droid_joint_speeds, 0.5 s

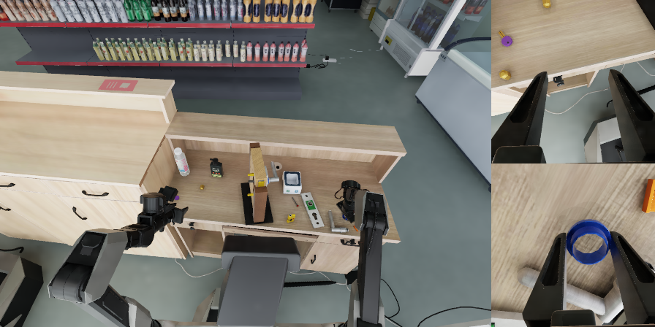R joints -12 147 -105 30 -11 51, 453 -467 34, 11 -25 -96, -91 -42 0, 32. L joints -7 91 -37 -22 -6 9, 367 264 259, 75 -23 -63, -30 -95 -2, 47. Camera -59 5 1013, 65 1 -76, 1 -100 0

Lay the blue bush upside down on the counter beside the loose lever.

[0.00, 0.00, 0.00, 0.00, 0.00, 0.00, 1.00, 0.00, 0.00, 0.00, 0.00, 0.00, 0.00, 0.55]
